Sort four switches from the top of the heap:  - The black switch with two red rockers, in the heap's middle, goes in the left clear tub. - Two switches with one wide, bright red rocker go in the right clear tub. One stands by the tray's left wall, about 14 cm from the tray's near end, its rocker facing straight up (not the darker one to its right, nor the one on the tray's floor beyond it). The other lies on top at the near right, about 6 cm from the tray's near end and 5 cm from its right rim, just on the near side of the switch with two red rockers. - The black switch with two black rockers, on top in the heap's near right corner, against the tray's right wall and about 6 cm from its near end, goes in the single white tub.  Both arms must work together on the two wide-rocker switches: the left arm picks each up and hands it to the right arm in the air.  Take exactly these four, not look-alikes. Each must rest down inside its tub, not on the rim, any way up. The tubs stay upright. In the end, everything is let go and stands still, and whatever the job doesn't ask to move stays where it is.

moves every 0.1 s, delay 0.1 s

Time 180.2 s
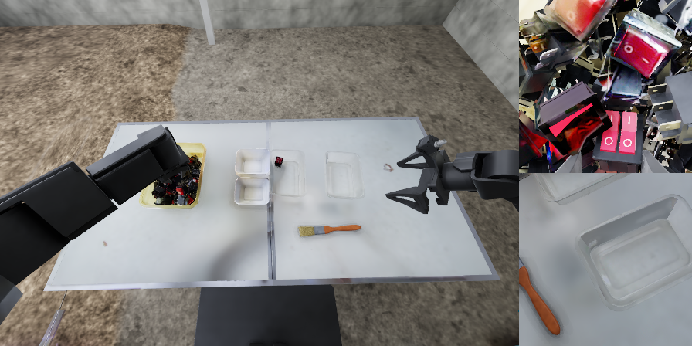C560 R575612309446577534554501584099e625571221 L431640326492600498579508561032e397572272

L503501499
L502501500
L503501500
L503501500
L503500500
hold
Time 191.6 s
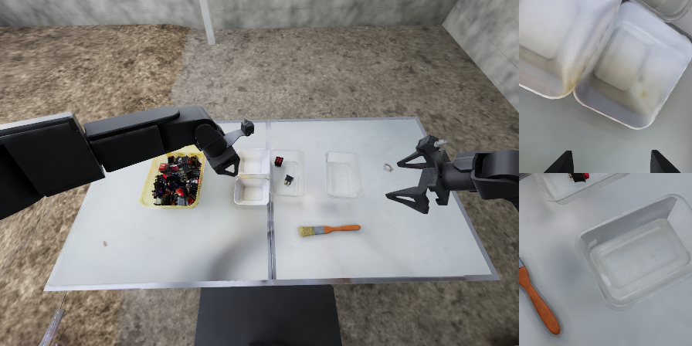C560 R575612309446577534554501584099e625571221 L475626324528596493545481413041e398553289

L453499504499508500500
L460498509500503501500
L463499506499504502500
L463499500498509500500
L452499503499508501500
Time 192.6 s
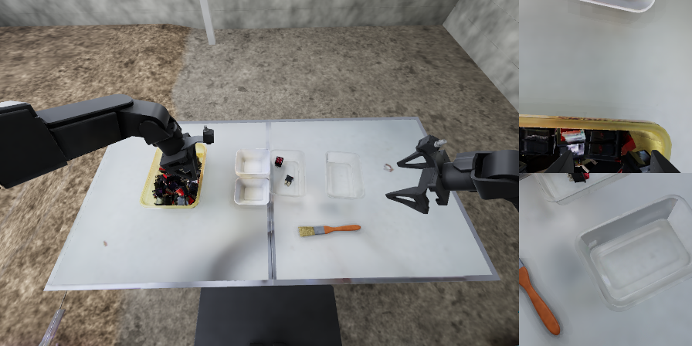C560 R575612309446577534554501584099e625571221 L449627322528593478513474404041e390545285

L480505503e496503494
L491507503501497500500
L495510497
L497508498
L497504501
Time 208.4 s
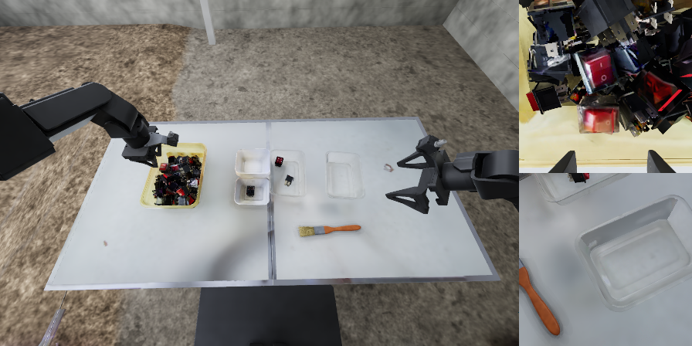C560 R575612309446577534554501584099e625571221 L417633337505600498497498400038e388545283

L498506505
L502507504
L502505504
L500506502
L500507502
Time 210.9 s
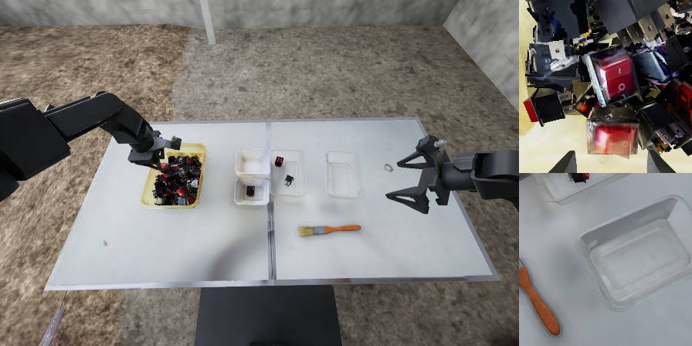C560 R575612309446577534554501584099e625571221 L416641339505600499500499400038e392548286

L501505500
L500505500
L499504499
L499503499
hold
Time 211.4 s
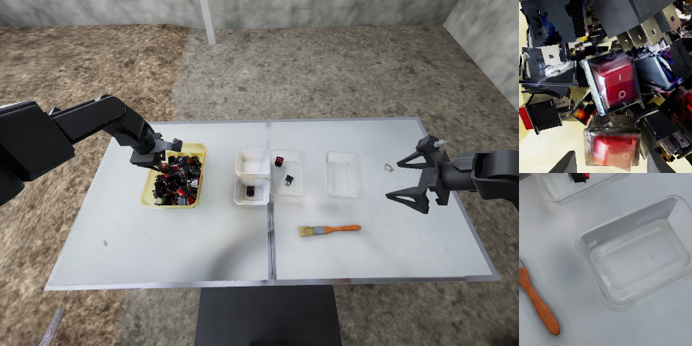C560 R575612309446577534554501584099e625571221 L416643339505600499500499400038e393549286

hold
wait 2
L501503500
L502505500
L502505499
L501504499
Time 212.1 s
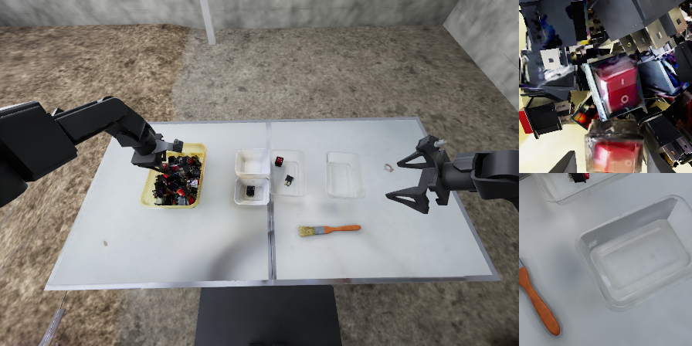C560 R575612309446577534554501584099e625571221 L416644339505600499500499400038e394549287

L500503500
hold
hold
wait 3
L499500499500500500495
L499500499500500500495
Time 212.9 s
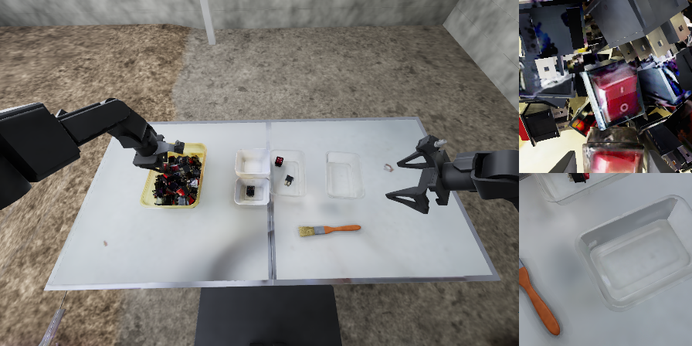C560 R575612309446577534554501584099e625571221 L417645339505600499500499400037e394550287

L499500500500501500494
L499500500500500500494
L500499500500500500494
L500499501500500500494
L500499501500500500495
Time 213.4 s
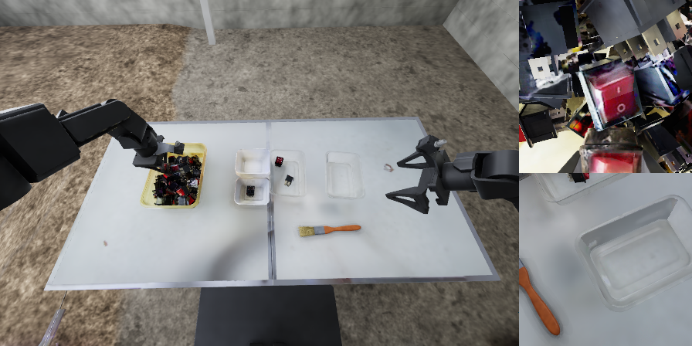C560 R575612309446577534554501584099e625571221 L417646339505600499499499400030e394550287

L500499501500500500495
L500499501500500500507
L500499501
hold
hold
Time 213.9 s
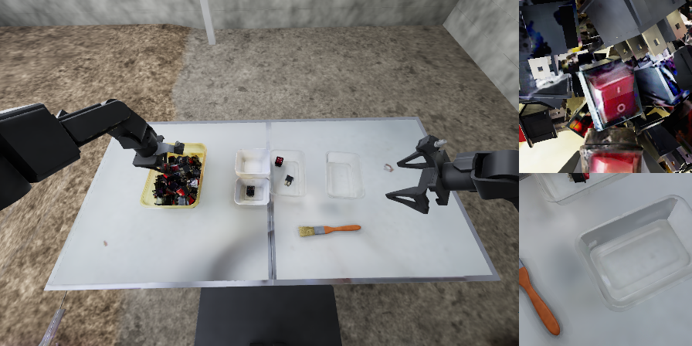C560 R575612309446577534554501584099e625571221 L417646339505600499499499400030e394550287

R497499501501500500460 L500493501
R494499501502499501460 L500486501
R489499502502497501461 L500480503
R485500503502496502482 L500476505
R479499505504494503500 L499470506503499499500
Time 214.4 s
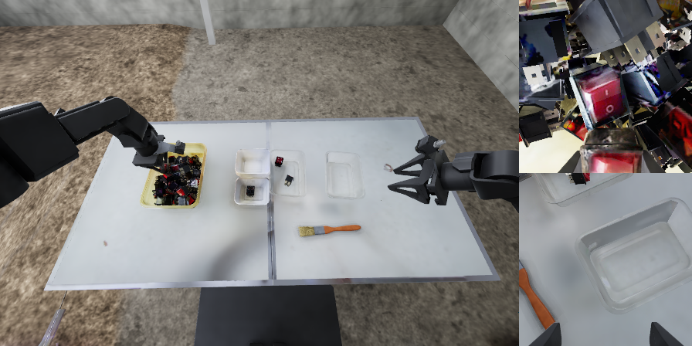C560 R574612309445576535553500585046e624572222 L417643338504600497499497400030e394549287

R477499505505493503500 L502467505
R475499506504493504500 L512464504501498496500
R475498506504494504500 L521463503500495494500
R482499505503496502500 L516472504501496496500
R481500504503495503500 L519483501499492493500
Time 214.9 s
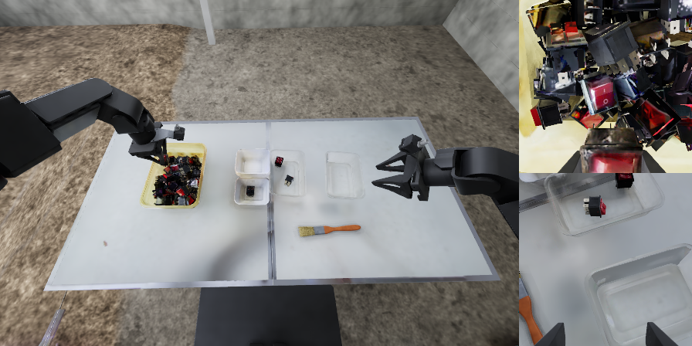C560 R564611311438571534543495590044e621576226 L424630337509599495504494400030e390546284

R476499506505493503500 L525489497496487491500
R472498508505493504500 L527493495495487491500
R473499507504493504500 L534496491494487488500
R475501507504493504500 L534498491494487489500
R475500508504493504500 L535496491495487489500
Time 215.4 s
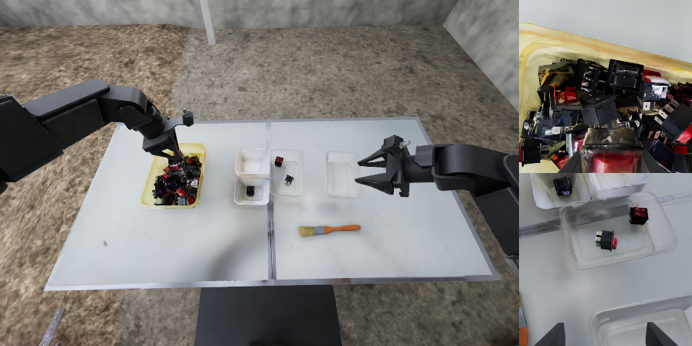C560 R553610313431565531532489594044e616581231 L437625336527596491527483405030e389548283

R474500507504493504500 L538495492495488489500
R474500507504493504500 L540494490494489488500e502519491
R474500507504493504500 L541494492494488487500e503520490
R474500507504493504500 L543493491495487486500
R474499507504493504500 L541493491495488488500
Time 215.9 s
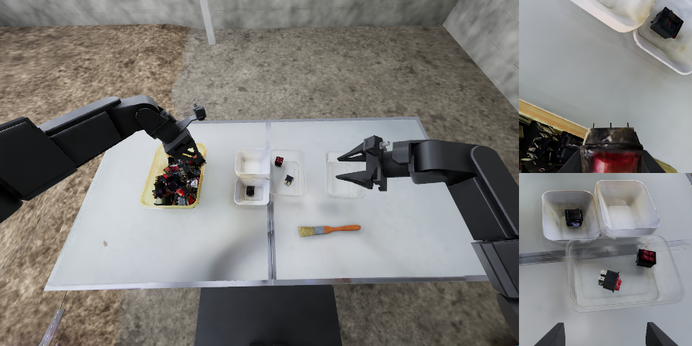C560 R541610316423558527520482596044e609586238 L453624333546588490547466419030e390555280

R474499507504493504500 L541491491495488487500
R473499507504493504500e492500520 L542491491495488487500
R473499508504493504500e496497521 L541491490495489487500
R474502505504492502500 L541491490495489487500
R475503507503494502500 L541491491495487487500
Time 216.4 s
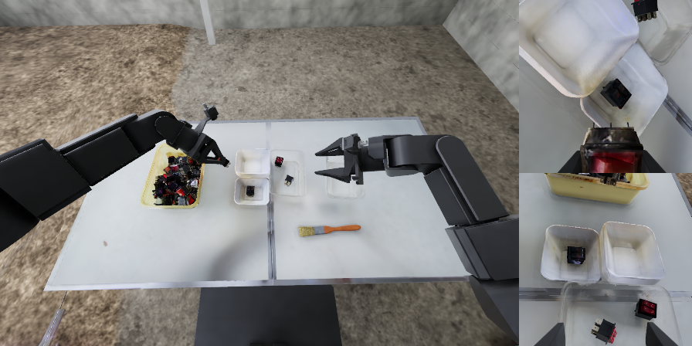C560 R529609319417551521509474596044e603588246 L470623330564577495558448438030e392562276

R469505505502494503500 L541490490495488487500
R469507505502495502500e488501519 L541489489494488487500
R475508505e492499515 L539489491495488488500e513527486
R483509503 L534489491497491489500e513525486
R487508503 L528490493497493490500
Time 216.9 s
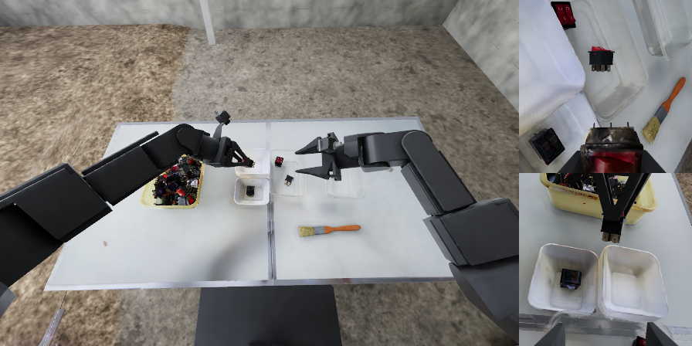C560 R517612321414548517502470595044e599589253 L487621327577564506560431460030e396572271

R488506503 L520491496498494493500
R491504503 L517490499499494494500
R493503503 L516491495498496494500
R493503502 L515492495499497494500
R493503502 L512492498499496495500
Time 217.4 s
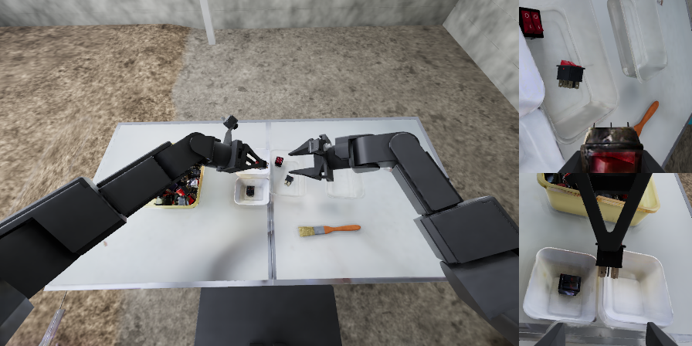C560 R513614322414548517502471596044e596590254 L496620325582557512557424470030e400579268

R494502502 L509493498499497496500
R494502502 L510492497500498496500
R494502502 L510493498499497496500
R493502502 L510492498499498496500
R495501502 L508492498500499496500
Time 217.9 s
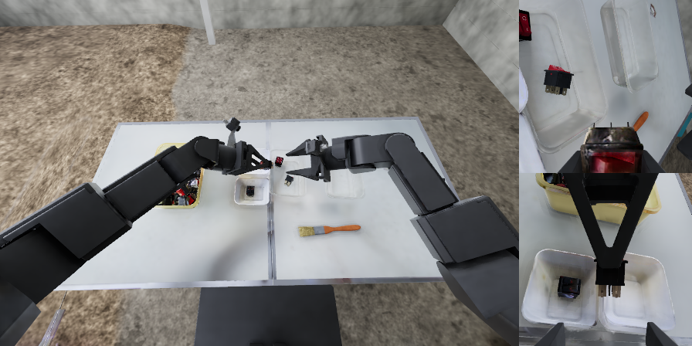C560 R512615322414548517502471596044e595591254 L499620325583555515556421475030e402581267

R497501502 L504493499
R497501502 L502494499
R497501502 L502495499
R497501502 L502494500
R498500501 L502494500
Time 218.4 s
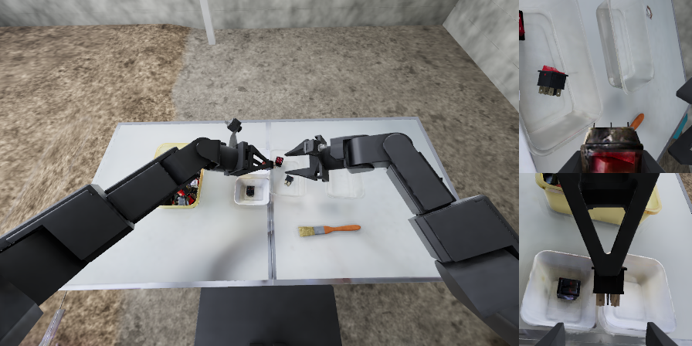C560 R511615323414548517502471596044e595591255 L500620325583553515555420476030e402581266

L502496500
L502498499
L501499499
hold
hold
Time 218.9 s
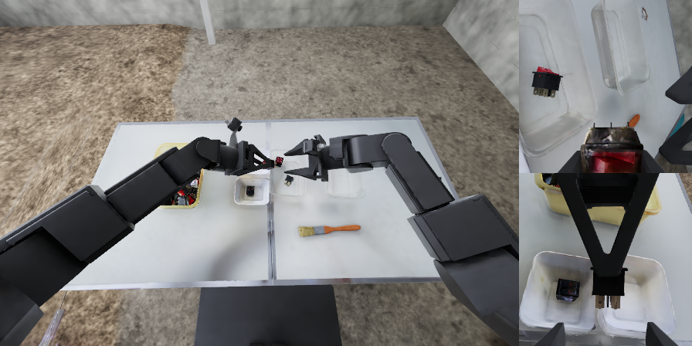C560 R511615323414548517502471596044e594591255 L500619325584552515554420476030e402582266

hold
R492503502500502501500
R485507504500504502500
R486506499499502502500
R489508496
R492510497
R491511498
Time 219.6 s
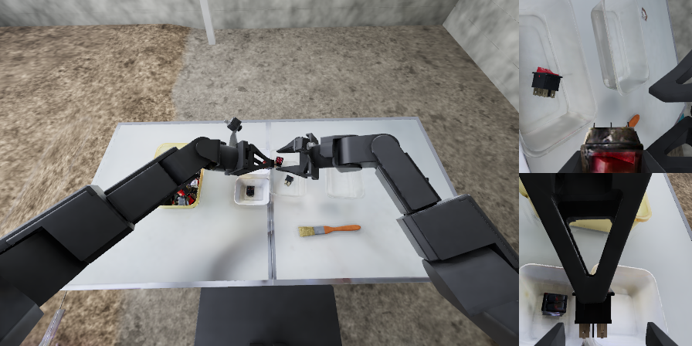C560 R506616325414546521506469595044e590593256 L500619325584552515554420476030e402582266

R491507497
R494507498
R495507499
R494507499
R493505499
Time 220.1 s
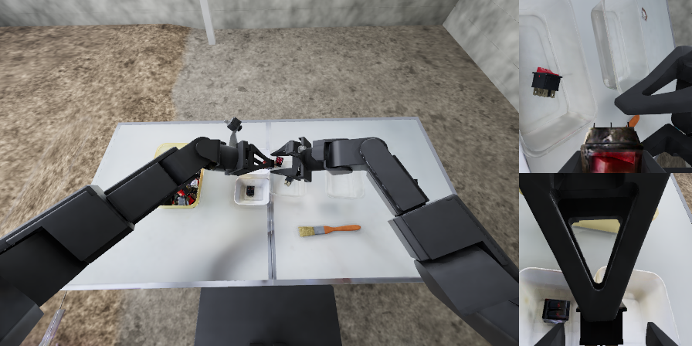C560 R502619325414547520506471595044e588594257 L500618325584552515554420476030e402582266

R495503500
R498501500
hold
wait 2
R501500501500501500495
R501500500500501501495
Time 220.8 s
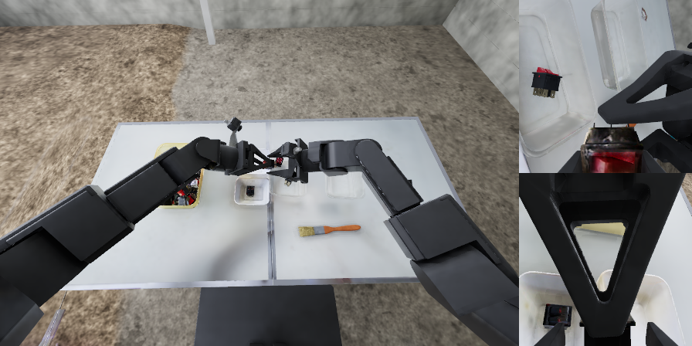C560 R500620325414547520506471596044e586594257 L500618325584552515554420476030e402582266

R500500500500500501494
R501501499499500500494
R501501500499500500494
R500500500500500500494
R500500499500500500494
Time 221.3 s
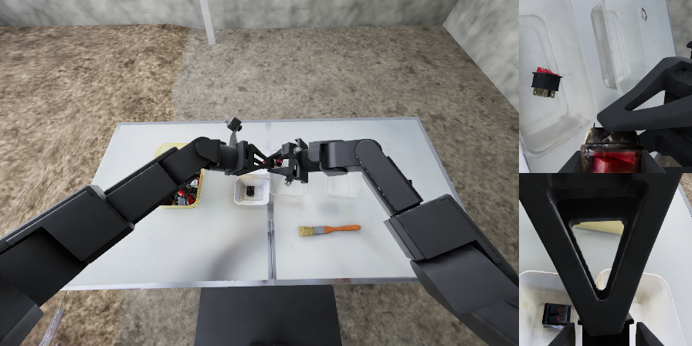C560 R500620325414547520506471596032e586594257 L500618325584552515554420476030e402582266

R500499499500500501494
R500500500500500500494
R500501499500500500494
R500500500500500500494
R500500499500500500495
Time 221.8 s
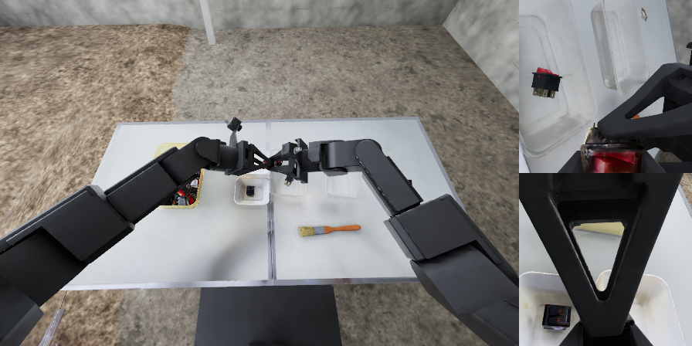C560 R500620325414546520506471596024e586594257 L500618325584552516554420475030e402582266

R500500500500500500495
R500500499500500500507
hold
hold
hold
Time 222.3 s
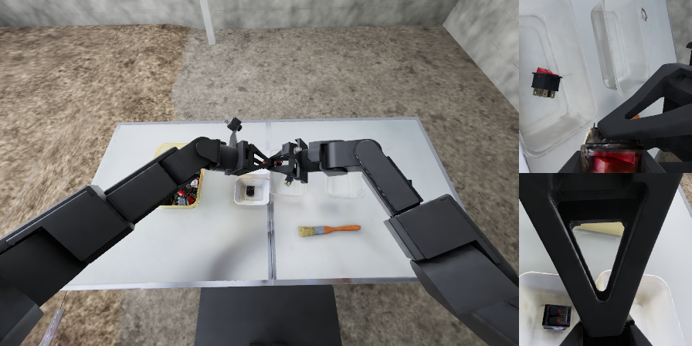C560 R500620325414546520506471596024e586594257 L500618325584552516554420475030e402582266

L500500500500500501514
L500500500500500501512
L501499500501500500507
hold
hold
